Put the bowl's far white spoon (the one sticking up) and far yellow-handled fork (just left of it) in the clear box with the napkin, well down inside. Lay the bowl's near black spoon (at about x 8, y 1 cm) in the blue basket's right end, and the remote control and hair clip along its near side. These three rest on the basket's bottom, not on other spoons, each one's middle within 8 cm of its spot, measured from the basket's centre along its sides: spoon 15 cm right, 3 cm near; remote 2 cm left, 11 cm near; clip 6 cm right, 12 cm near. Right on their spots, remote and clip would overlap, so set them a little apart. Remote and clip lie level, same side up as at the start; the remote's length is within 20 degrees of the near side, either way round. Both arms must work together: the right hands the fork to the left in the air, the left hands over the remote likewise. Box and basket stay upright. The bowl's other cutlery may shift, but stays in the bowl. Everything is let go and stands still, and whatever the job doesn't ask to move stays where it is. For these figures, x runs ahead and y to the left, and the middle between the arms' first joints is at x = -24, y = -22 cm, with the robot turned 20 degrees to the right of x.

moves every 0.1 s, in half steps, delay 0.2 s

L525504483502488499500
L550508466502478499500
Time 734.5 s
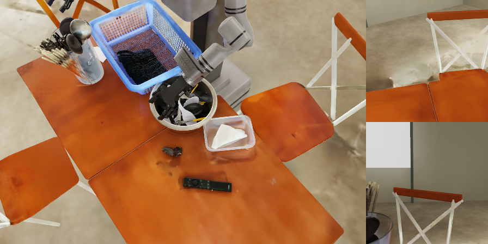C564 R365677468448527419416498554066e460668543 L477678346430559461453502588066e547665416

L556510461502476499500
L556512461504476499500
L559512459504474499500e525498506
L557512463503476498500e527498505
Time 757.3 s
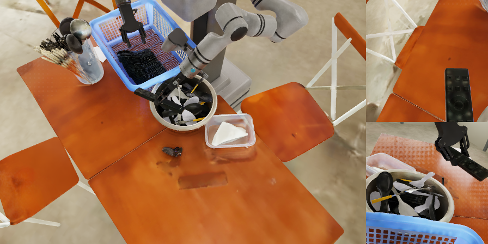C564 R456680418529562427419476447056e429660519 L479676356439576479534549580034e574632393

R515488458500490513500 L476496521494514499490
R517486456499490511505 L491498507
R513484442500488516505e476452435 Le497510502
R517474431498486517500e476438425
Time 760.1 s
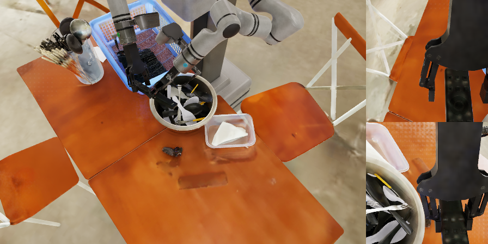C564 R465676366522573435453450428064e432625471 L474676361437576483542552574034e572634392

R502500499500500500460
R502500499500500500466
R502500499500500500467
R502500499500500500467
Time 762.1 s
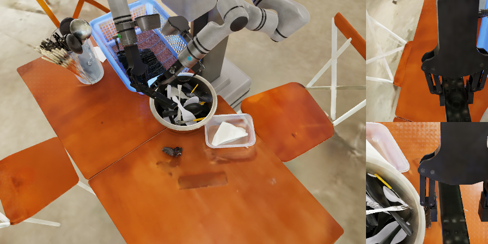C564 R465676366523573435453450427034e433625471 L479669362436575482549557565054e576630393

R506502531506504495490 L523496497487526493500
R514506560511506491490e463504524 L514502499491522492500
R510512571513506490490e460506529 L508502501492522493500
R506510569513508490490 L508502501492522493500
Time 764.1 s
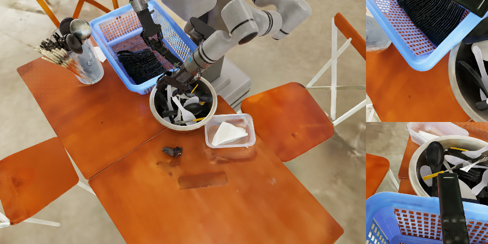C564 R474689429536584460427499432034e415641499 L486669360446584504582554482054e569621385

R491536566515510490490 L508506501492522493500
R493544559509508493490 L507504499492522493500
R497554554503508495490e518544575 L507506499489522493500
R500554548500508497490e525544577 L507506499489522493500
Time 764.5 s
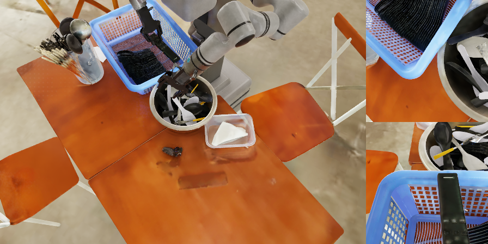C564 R473697442539585465423509437034e415646511 L487670360449586508579550464054e566619383

R507558538497508500490 L510506500492522493500
R511564527494506502490 L509506498492522493500
R511566524491506502490 L507506499491522495500e482502494
R510560520493506501490 L507506499490528497500
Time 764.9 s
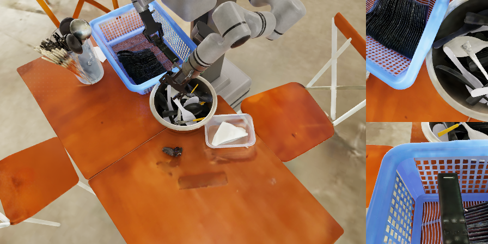C564 R473710450536585462420507440034e420653526 L488671360454588510573545449054e564618382

R509558518496506501490 L505508503491534502500
R507548512 L505508503492536503500
R506536511 L507508505494536502500
R505530506 L505506506494534502496
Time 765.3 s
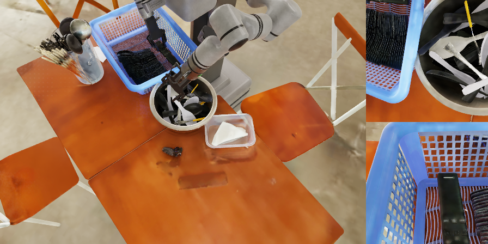C564 R475721453534584457419504442034e427658537 L489671360455588514558541429054e560618380

R505530509 L504506505495534504500
R504518505500500500514 L505506506495536504495
R501506502500500500512e512506506 L503506508492536503500
R498476497498500497510 L503506508492534503500
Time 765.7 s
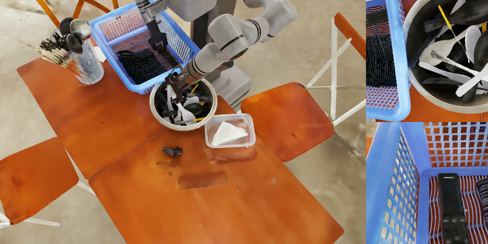C564 R476726455534584457419504442034e429659540 L489672360457588521536538415051e557618379

R493454498496500495500 L505508506494534502500
R488446494 L507508505494536502495
R485448491499500498500 L504508505492536503495
R485442481496498495500 L504506505494532502495
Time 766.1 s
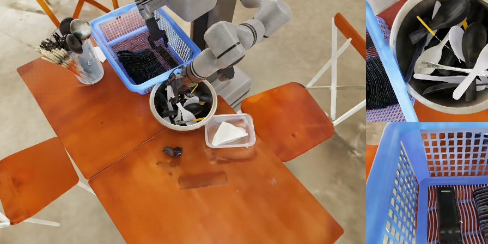C564 R475718453536582455419504442044e427657540 L489673361460588527511534407049e553617378

R486440476495498494500 L505506506494528502500
R487450477495498497500 L504504505496522501500
R488450479496498498500 L507506505496522501500
R485446474496498495500 L505506506494526502500
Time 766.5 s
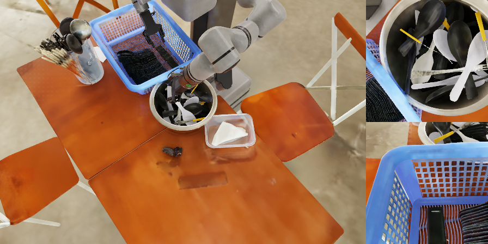C564 R472706448540578452419505441044e421654536 L490674362464588531491529405045e549615377

R487450474496498495500 L505506506496524501500
R487462480498498497500e487490477 L504506505497518500494
R489468483e491494479 L504504502497516500494
R493472485499498498500 L505504503497514500500
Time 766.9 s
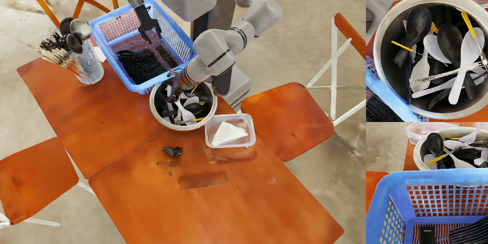C564 R469696443542575450420506441044e417650531 L490675363467588533475525407044e546615377

R499478488 L505504503497512500500
R495484491499500498500 L505504503499510498500
R495488494 L504504502499506498500
R493490495 L504502502499506498500
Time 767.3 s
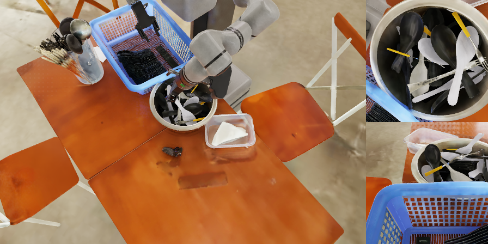C564 R469690440544574449420506440044e415649527 L490675363469589534467523409041e545614376

R495492497 L507504502e504488499
R497498500 L505506503496518501500e496486498
L504502502494532505500
L504504505492536503495
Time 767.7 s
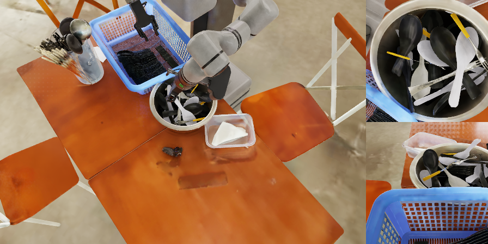C564 R468688439544574449420506440044e414648526 L490676363471589534460521411041e544613376

L505506506492536503495
L505506506492536503495
L507506505493534501500
L505504503497520500500
